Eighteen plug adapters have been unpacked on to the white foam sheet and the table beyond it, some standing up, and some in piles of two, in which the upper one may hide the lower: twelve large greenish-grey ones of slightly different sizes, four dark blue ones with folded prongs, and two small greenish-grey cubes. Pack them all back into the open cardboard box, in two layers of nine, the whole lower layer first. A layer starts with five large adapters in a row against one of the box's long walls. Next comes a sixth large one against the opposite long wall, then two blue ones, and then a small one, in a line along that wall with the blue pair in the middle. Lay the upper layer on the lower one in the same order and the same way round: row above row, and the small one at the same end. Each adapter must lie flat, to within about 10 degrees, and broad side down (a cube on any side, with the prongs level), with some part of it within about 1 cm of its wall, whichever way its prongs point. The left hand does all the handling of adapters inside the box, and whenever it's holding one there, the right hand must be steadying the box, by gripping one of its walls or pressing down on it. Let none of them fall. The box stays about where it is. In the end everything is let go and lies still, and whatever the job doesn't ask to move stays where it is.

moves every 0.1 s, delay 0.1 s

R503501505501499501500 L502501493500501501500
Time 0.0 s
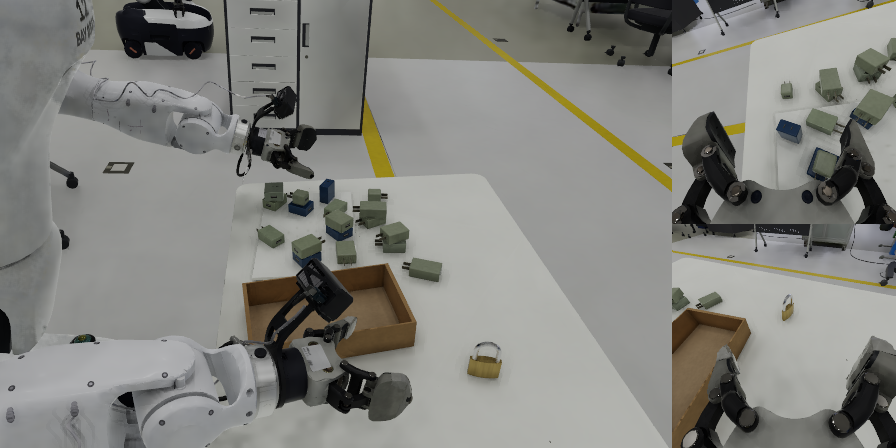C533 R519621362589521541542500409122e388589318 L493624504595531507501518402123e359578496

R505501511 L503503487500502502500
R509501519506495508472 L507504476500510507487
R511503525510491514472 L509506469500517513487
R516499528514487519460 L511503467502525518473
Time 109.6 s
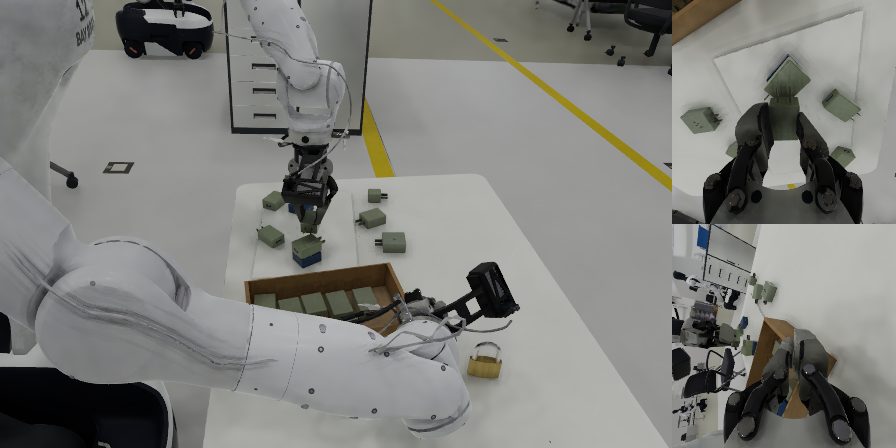C533 R534637402517539590540581457000e452578339 L488633449502599487401504510031e452517501

R495508498 L475499434500483501490e512515478
R495508498 L476499438500485500490e511520478
R495508498 L476500441499486501490
R495508498 L480500452499491501490
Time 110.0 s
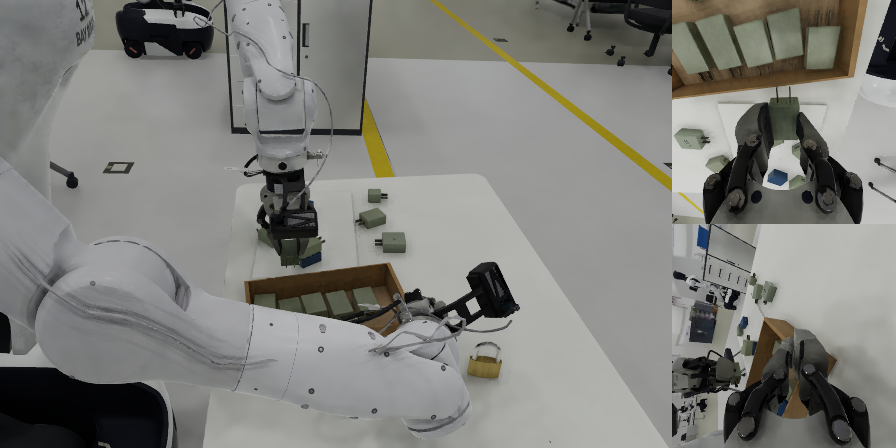C533 R534637402517539590540581457000e452578339 L481632427506599488401504487031e456521494

R495508498 L484500461499497501490
R495508498 L489500474
R495508498 L493500483
R495508498 L498501493
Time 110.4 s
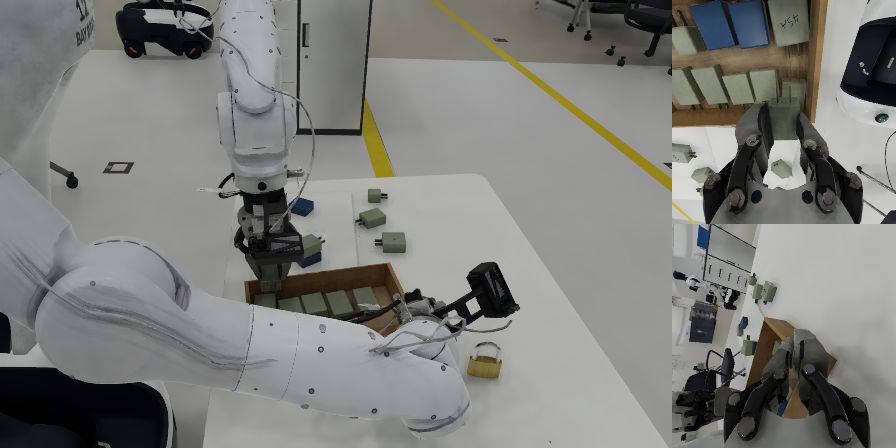C533 R534637402517539590540581457000e452578339 L475632413506599487402503481031e458525485

R495508498 L500501498
R495508498
R495508498
R495508498
R495508498
R495508498
R495508498
R495508498 L500506502501499500490
R495508498 L500511504
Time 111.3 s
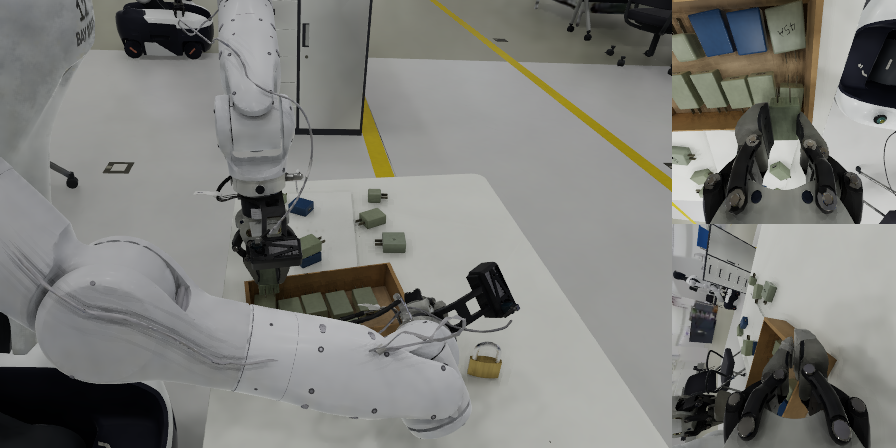C533 R534637402517539590540581457000e452578339 L475632412506599488402503481031e459525484

R495508498 L498520504
R495508498 L499525502
R495508498 L498521501
R495508498 L498514501
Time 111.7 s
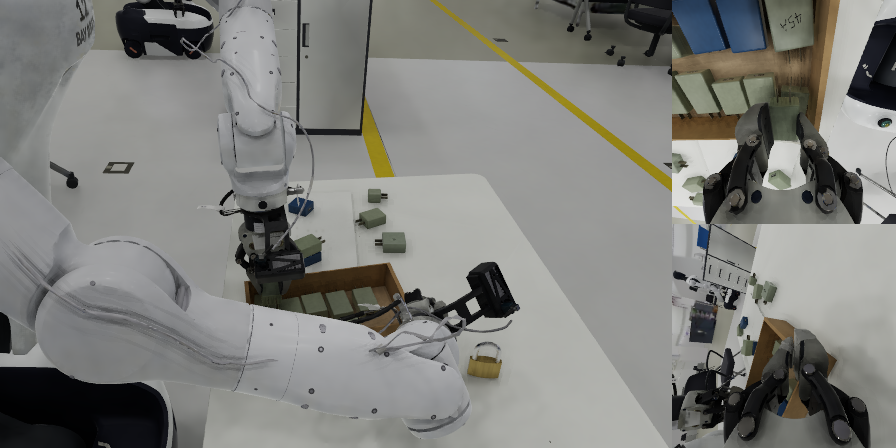C533 R534637402517539590540581457000e452578339 L476640413506599488402503480031e459529483

R495508498 L498507500
R495508498 L499503500
R495508498 L499501499500500500514
R495508498 L500500500500500500505
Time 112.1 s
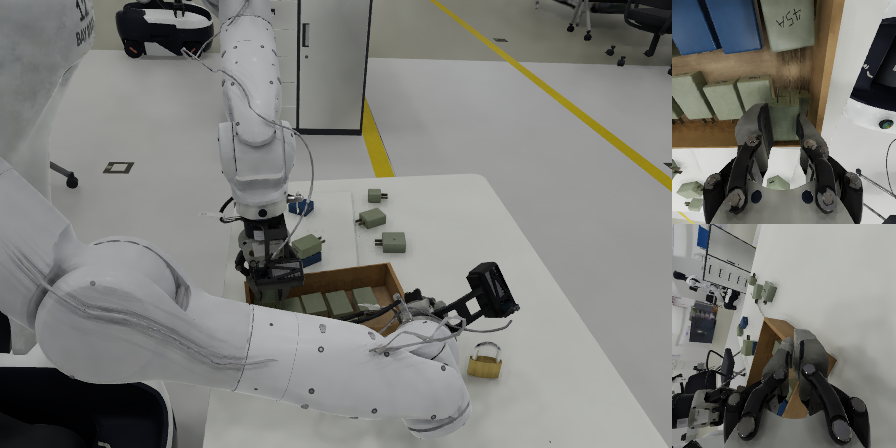C533 R534637402517539590540581457000e452578339 L475642414506599488402503480032e459531482

R495508498
R495508498
R495508498
R495508498
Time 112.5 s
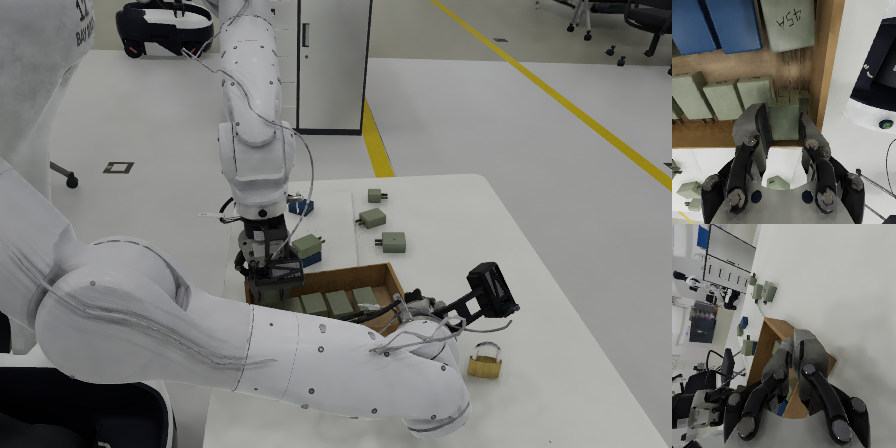C533 R534637402517539590540581457000e452578339 L475642414506599488402503480036e459531482

R495508498
R495508498
R495508498
R495508498
R495508498
R495508498
R495508498
R495508498
R495508498
R495508498 L500494499
R495508498 L500488499
R495508498 L502482499
R495508498 L502480500
R495508498 L504485504499505499500
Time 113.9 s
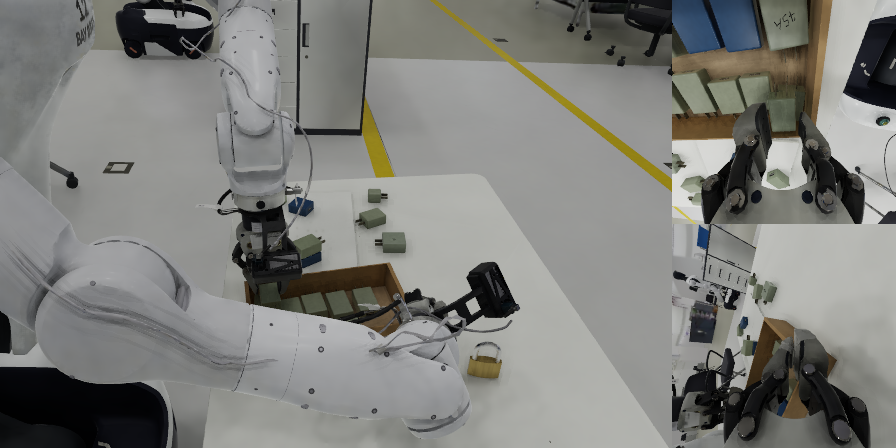C533 R534637402517539590540581457000e452578339 L475638413505599489402503481036e459528484

R495508498 L506490508498511499500
R495508498 L510494520498518499507
R495508498 L512495529497524499508
R495508498 L517495539497528500512e491491527
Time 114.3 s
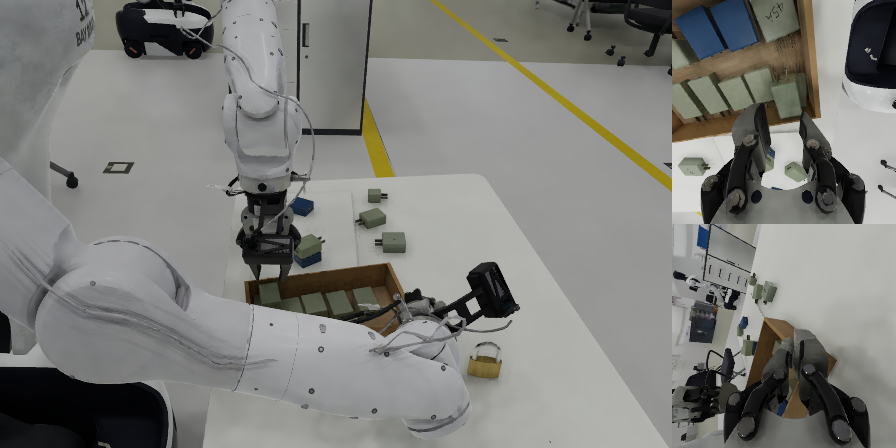C533 R534637402517539590540581457000e452578339 L476634417502599484400503504040e458524488

R495508498 L520495545497530500508e489495528
R495508498 L521496544496531501510
R495508498 L518496542496533502507
R495508498 L517497537497530502500
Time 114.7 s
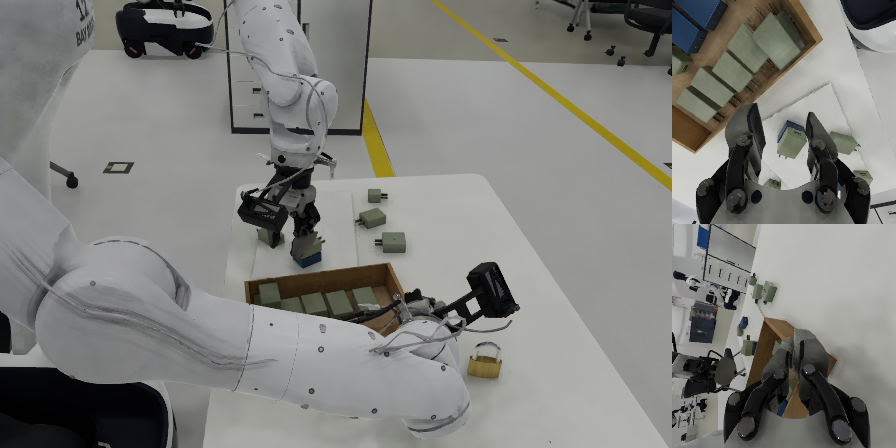C533 R534637402517539590540581457000e452578339 L483632435490597479418504557054e455521496

R495508498 L514498533497527502500
R495508498 L511498528498520502500e506485486
R495508498 L511498526500515502500e508480481
R495508498 L512497520502510499500
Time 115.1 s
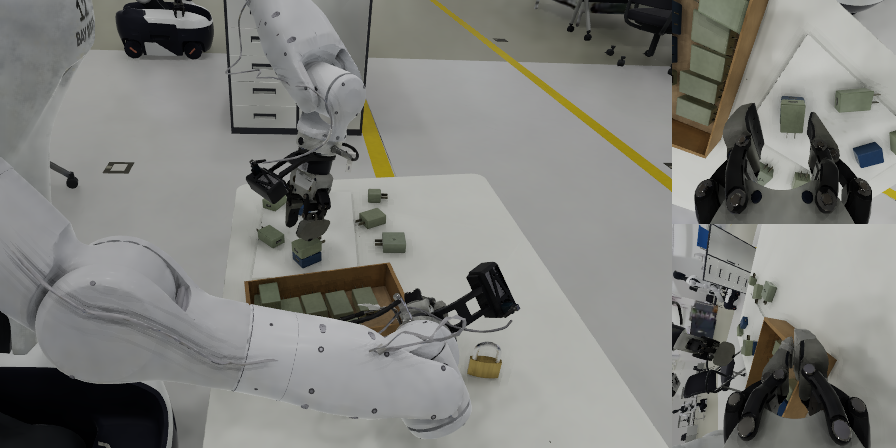C533 R534637402517539590540581457000e452578339 L486631446479596480440504580055e455519496

R495508498 L510498513501503499500
R495508498 L504499506
R495508498 L503499503e501495496
R495508498 Le501495496
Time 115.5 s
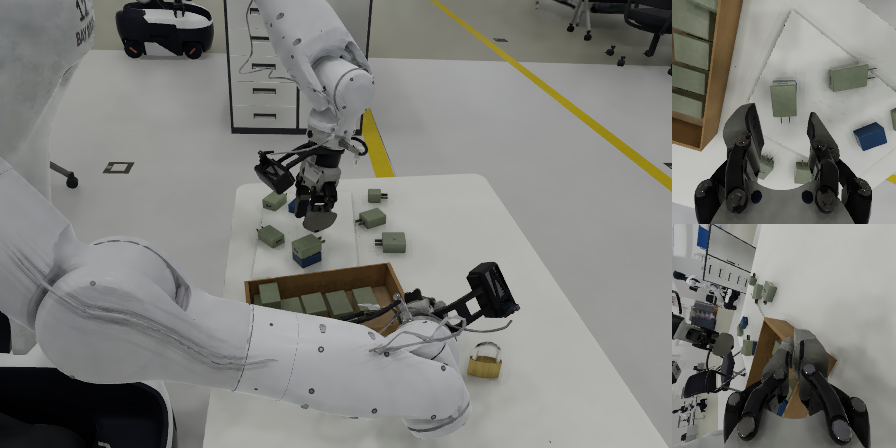C533 R534637402517539590540581457000e452578339 L488631450479596481442503581055e456517494

R495508498
R495508498
R495508498
R495508498
R495508498
R495508498
R495508498
R495508498 L500506499
R495508498 L500512499
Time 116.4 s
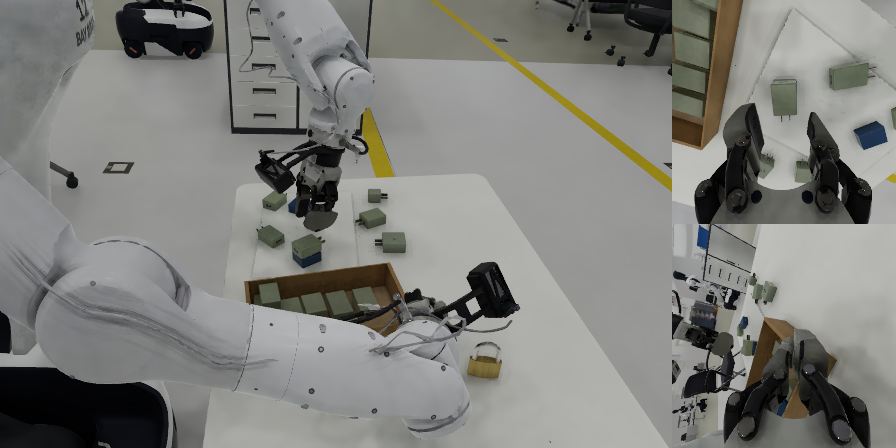C533 R534637402517539590540581457000e452578339 L489631450480596481442503582055e456516492

R495508498 L499523499
R495508498 L499530500
R495508498 L498525500
R495508498 L497517500e503508490
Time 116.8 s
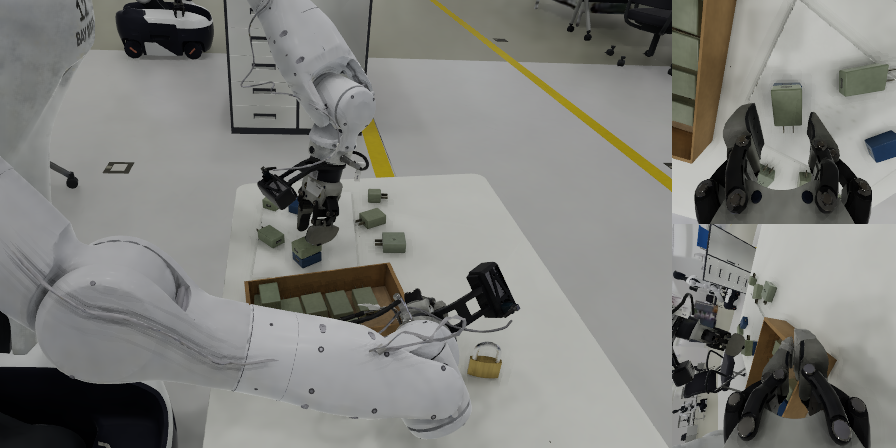C533 R534637402517539590540581457000e452578339 L489640449479596481442504581055e457522490

R495508498 L499509500500500500466e502502493
R495508498 L500503502501500500466
R495508498 L501501501500500500478
R495508498 L500501501500500500488
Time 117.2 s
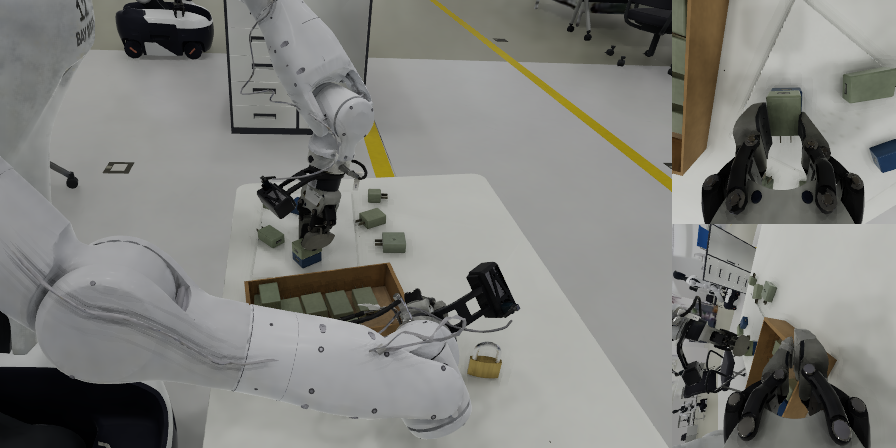C533 R534637402517539590540581457000e452578339 L489642449479596481442504581035e458523488

R495508498 L500501501500500500488
R495508498 L500501501501500500488
R495508498
R495508498
R495508498
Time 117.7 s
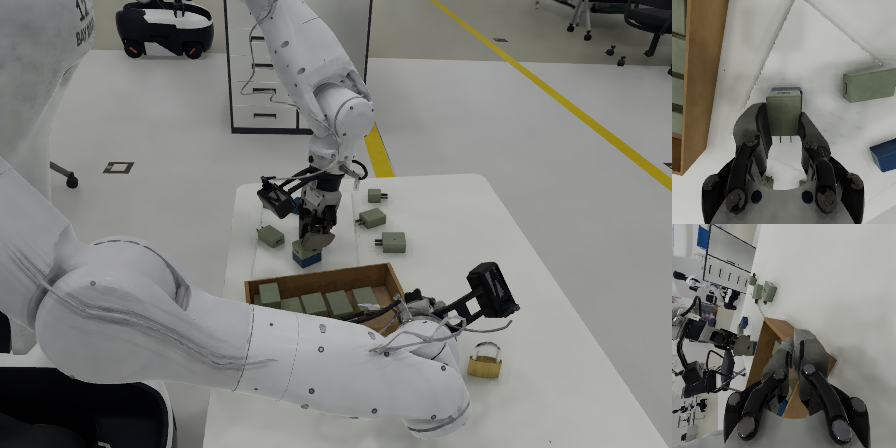C533 R534637402517539590540581457000e452578339 L489642449479596481442503581035e458523488

R495508498
R495508498
R495508498
R495508498
R495508498
R495508498 L500494500500499500490
R495508498 L500487499
R495508498 L501482492499489499490
R495508498 L502480485499479499490
R495508498 L499482474498470500490
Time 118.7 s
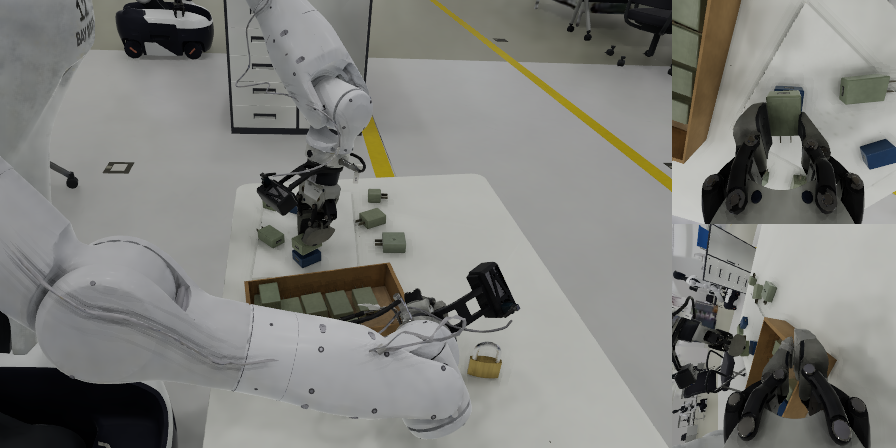C533 R534637402517539590540581457000e452578339 L489638448482596480433503574035e457521491

R495508498 L499484464498464500490e495492511
R495508498 L494489457498463501490e499494502
R495508498 L496492454500462500490
R495508498 L495493454499464500490
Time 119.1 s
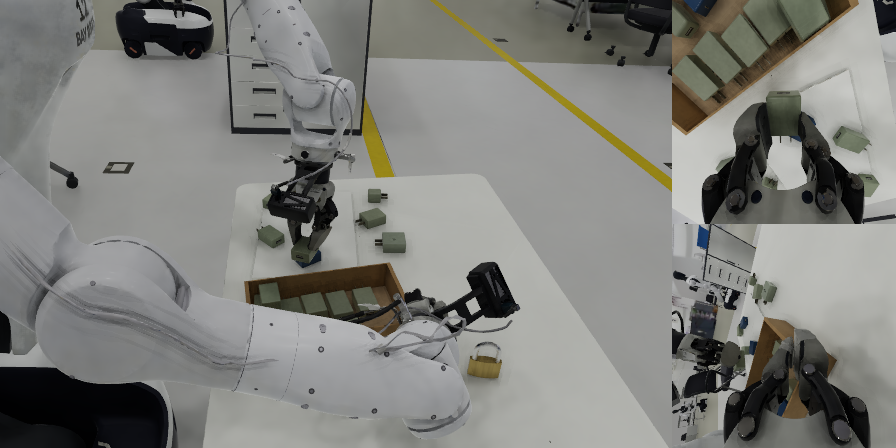C533 R534637402517539590540581457000e452578339 L489633432498596473402503521035e455520494

R495508498 L494495458499469500490
R495508498 L494497466499476500490
R495508498 L494497468499483500490e502513493
R495508498 L496498476499491500490e502512494
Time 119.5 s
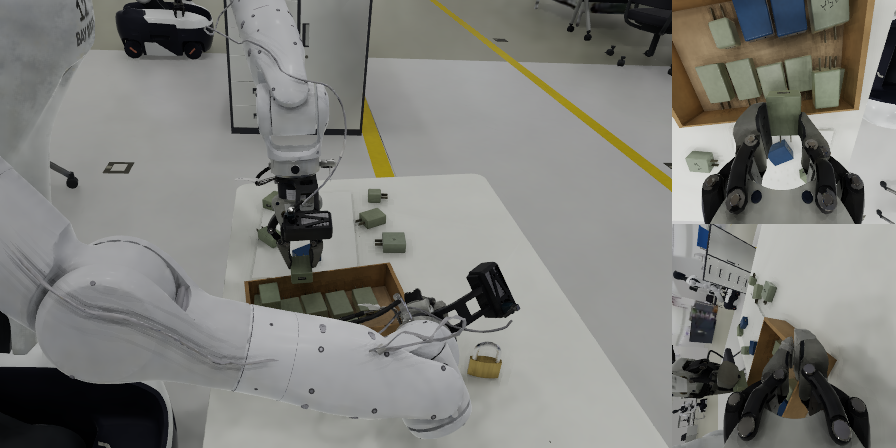C533 R534637402517539590540581457000e452578339 L488632419509596475402505483035e457522491

R495508498 L496498481498497501490
R495508498 L499499491
R495508498 L502498495
R495508498 L502498498
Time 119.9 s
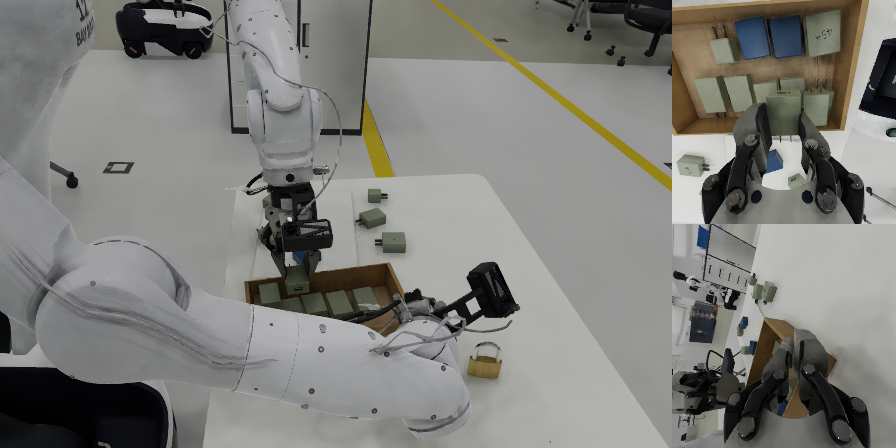C533 R534637402517539590540581457000e452578339 L486632414508596474402503481035e457524490

R495508498 L502498498
R495508498 L502498498
R495508498 L502498498
R495508498 L501498499
R495508498
R495508498
R495508498
R495508498
R495508498
R495508498 L501505499
R495508498 L502511498
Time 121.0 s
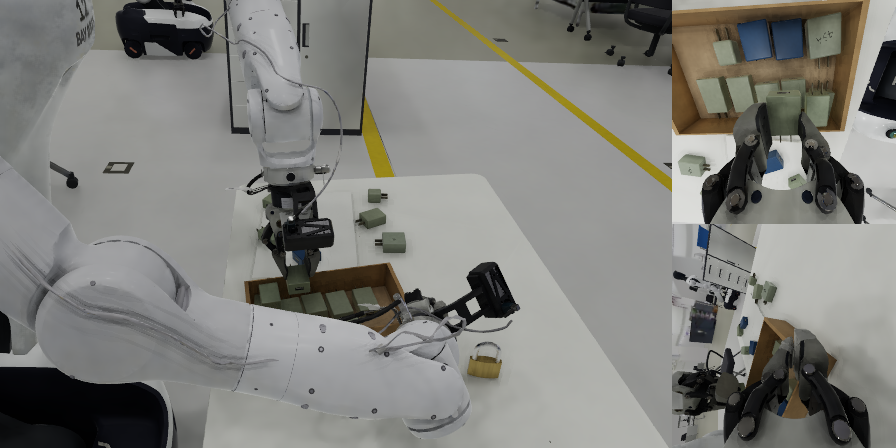C533 R534637402517539590540581457000e452578339 L487632414509596473402503480035e457525489

R495508498 L500519499
R495508498 L498525500
R495508498 L493521500
R495508498 L489515499
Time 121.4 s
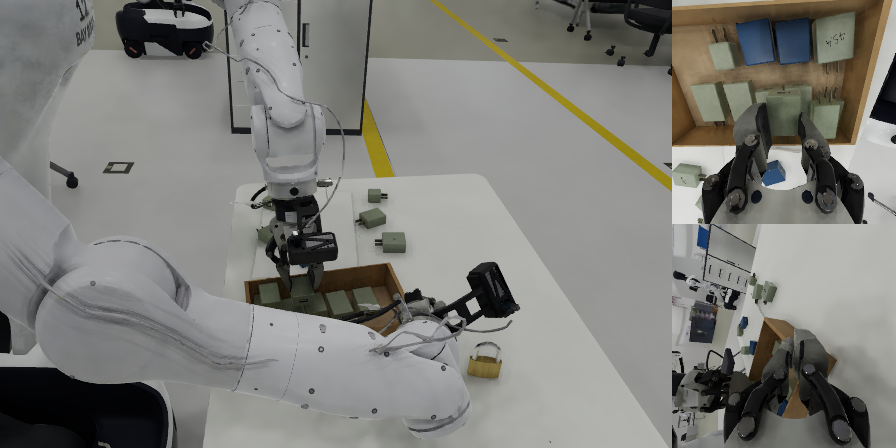C533 R534637402517539590540581457000e452578339 L487639413509596473402504480035e458528487

R495508498 L490509499
R495508498 L490506499
R495508498 L494504500
R495508498 L496503501
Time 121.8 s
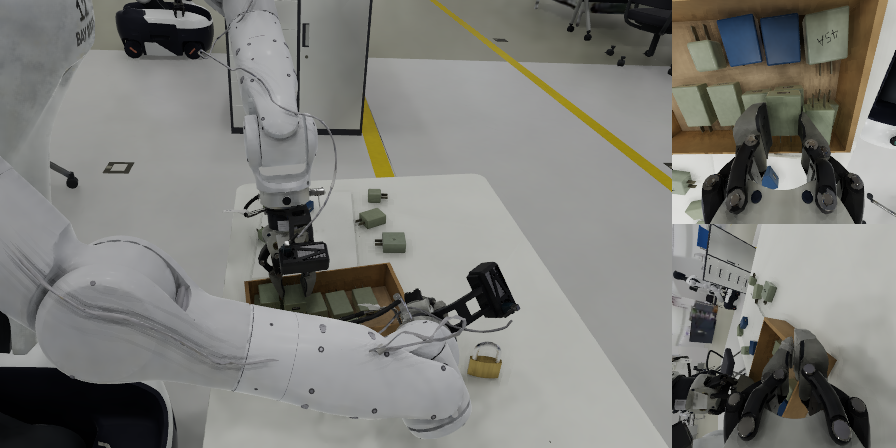C533 R534637402517539590540581457000e452578339 L485641413509596473402504480035e458530487

R495508498 L498502501500500500514
R495508498 L498502501500500500505
R495508498 L498502501
R495508498 L498502501
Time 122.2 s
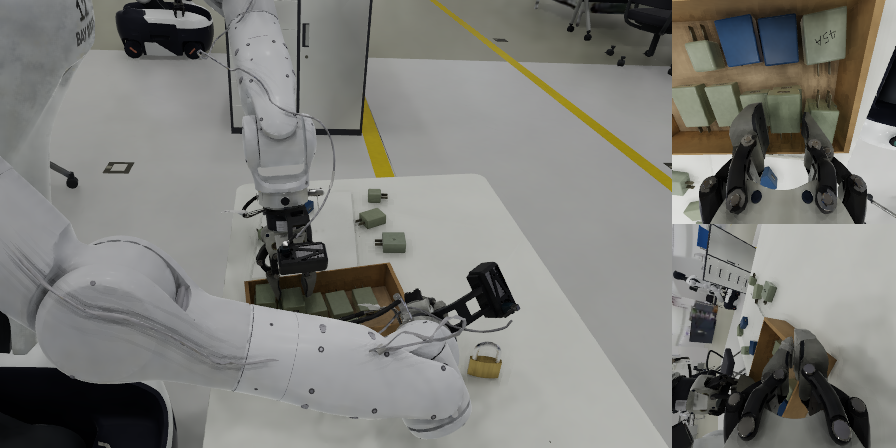C533 R534637402517539590540581457000e452578339 L484641413509596473402504480041e457530487

R495508498 L499502501
R495508498
R495508498
R495508498
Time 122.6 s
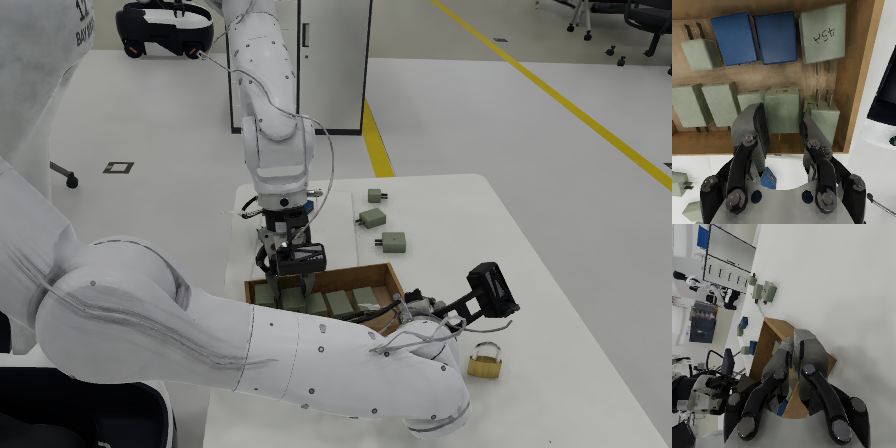C533 R534637402517539590540581457000e452578339 L484642413509596473402503480039e457530487

R495508498
R495508498
R495508498
R495508498
R495508498
R495508498
R495508498
R495508498 L498493498
R495508498 L496487497
R495508498 L497481498
R495508498 L499479500
R495508498 L498484515500494499500
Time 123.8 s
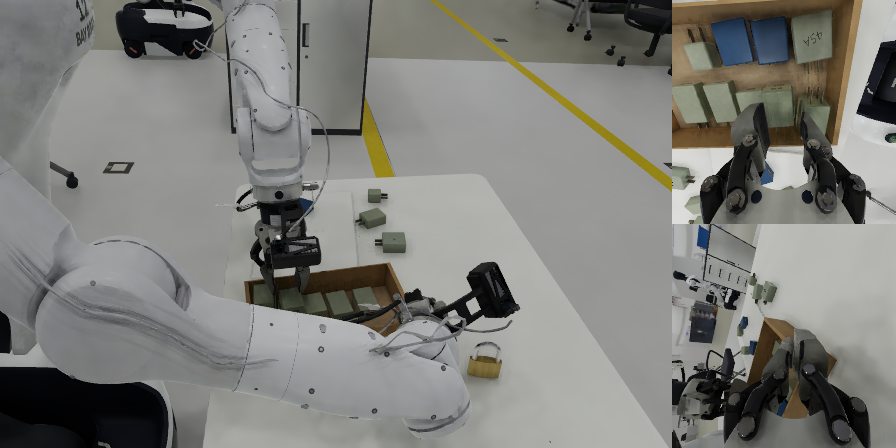C533 R534637402517539590540581457000e452578339 L482636412508596473402503480039e456527491

R495508498 L496490529500490499500
R495508498 L490497548500486501507
R495508498 L488500559500483501507e471500553
R495508498 L486501566501480500509e462503557
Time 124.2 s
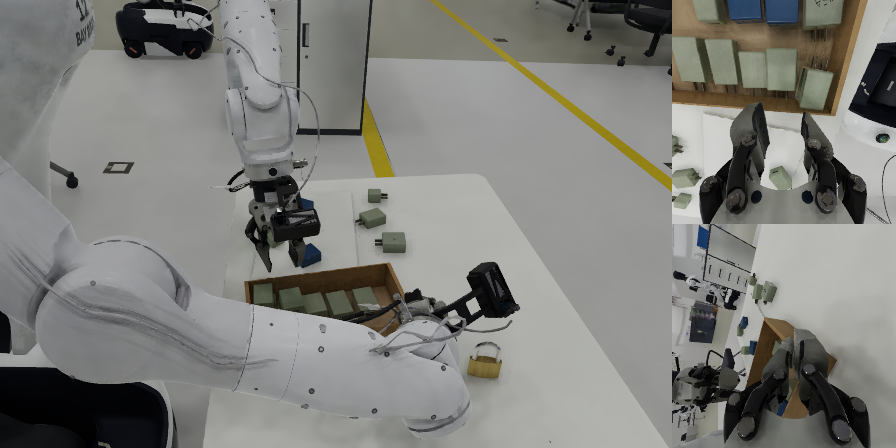C533 R534637402517539590540581457000e452578339 L479634426513596475406504466043e452524501

R495508498 L484502567500477501506
R495508498 L484502561499478501500
R495508498 L487502556500480501500
R495508498 L489501546500486500500
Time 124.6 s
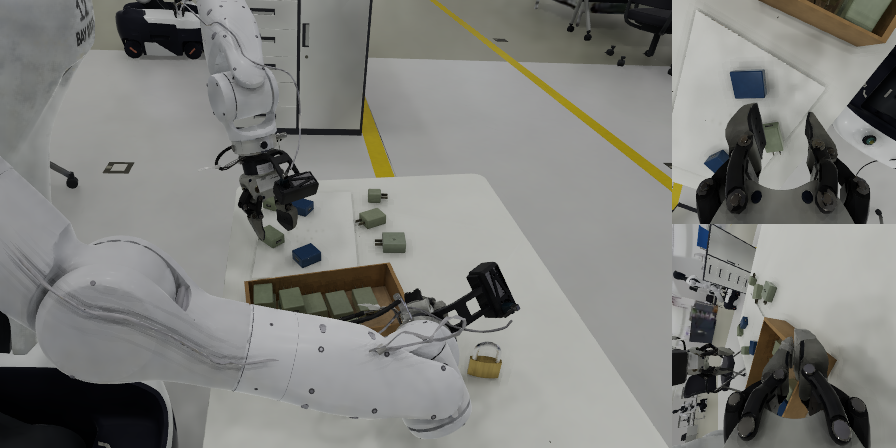C533 R534637402517539590540581457000e452578339 L473635453520596481422504438051e435524521

R495508498 L492500538500491500500e466500524
R495508498 L495499526500495500500e475501516
R495508498 L496499516499497500500
R495508498 L498499507
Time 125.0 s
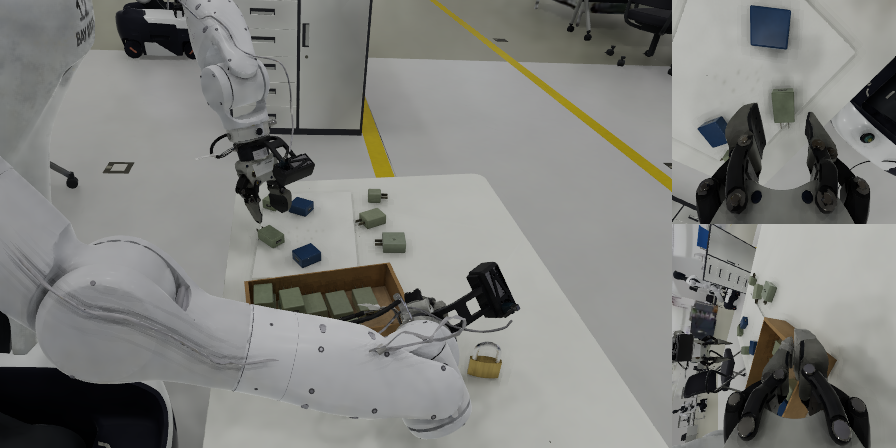C533 R534637402517539590540581457000e452578339 L470635465522596482427504432051e425524528

R495508498 L500499503
R495508498
R495508498
R495508498
R495508498
R495508498
R495508498
R495508498
R495508498 L500507500
R495508498 L500513500
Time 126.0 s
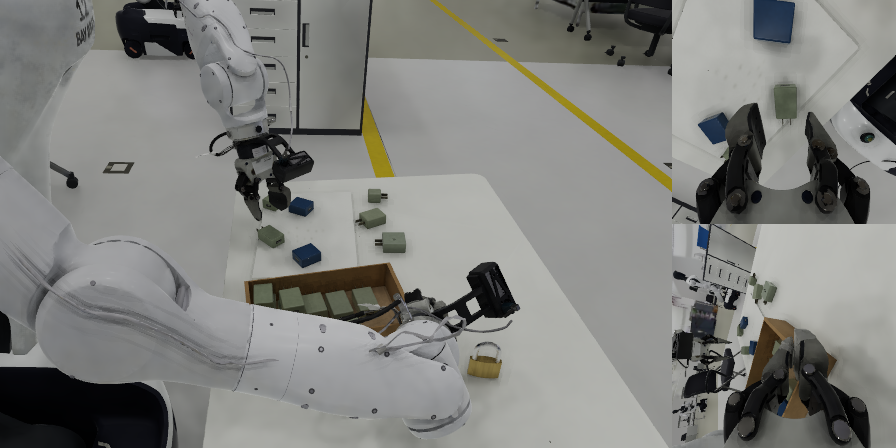C533 R534637402517539590540581457000e452578339 L470636465522596482427504431051e424524528

R495508498 L499524500
R495508498 L499532500
R495508498 L497527500
R495508498 L496519500
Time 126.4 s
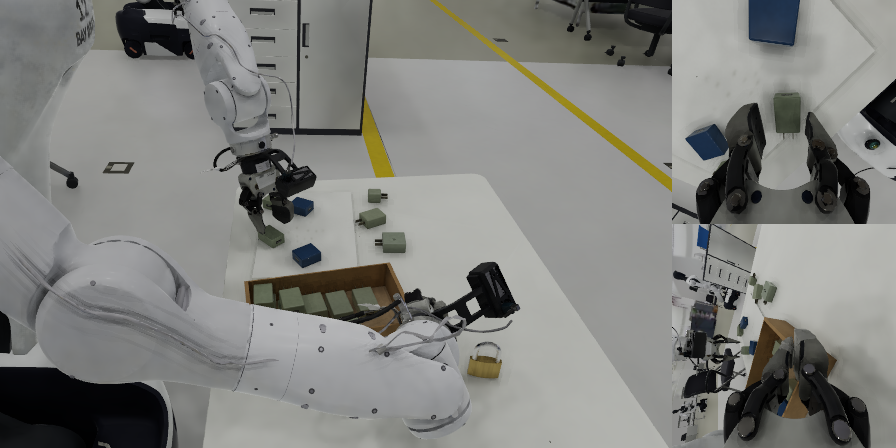C533 R534637402517539590540581457000e452578339 L471645465522596482427504431051e428528526

R495508498 L498510500501499501466
R495508498 L498505501501499501466
R495508498 L499501500500500500478
R495508498 L500501500500500500486
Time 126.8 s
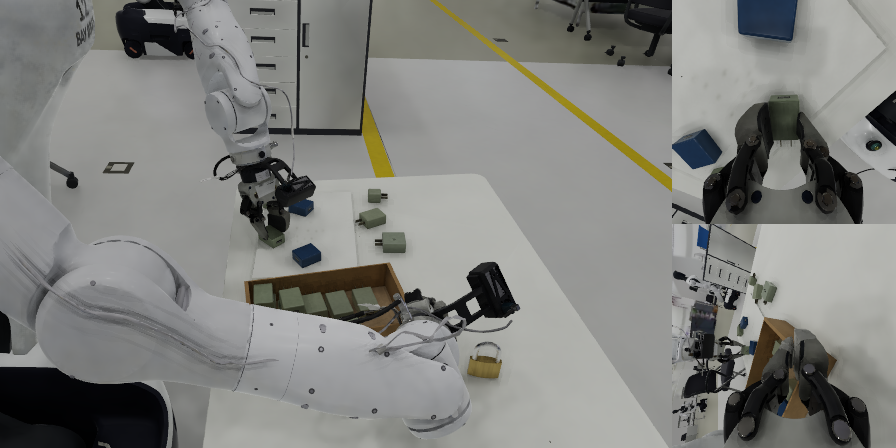C533 R534637402517539590540581457000e452578339 L471647465522596482428504431031e429530525

R495508498 L499501500500500500486
R495508498 L499501500500500500486
R495508498
R495508498
R495508498
R495508498
R495508498
R495508498
R495508498
R495508498
R495508498 L499495500
R495508498 L499489500
R495508498 L504475495500501500490
R495508498 L508465491500502500490
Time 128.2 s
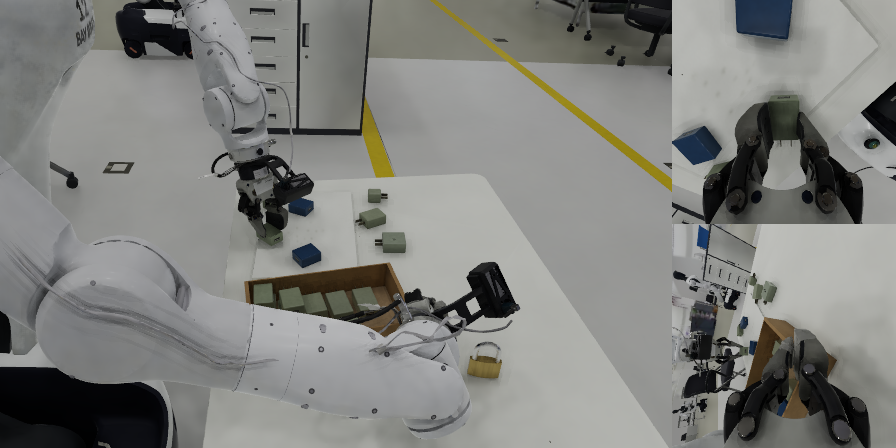C533 R534637402517539590540581457000e452578339 L469644465520596483427503431031e429528525

R495508498 L518467473500510498490
R495508498 L524474459500516498490
R495508498 L528485446499519499490e535505472
R495508498 L530492443499519499490e537511465
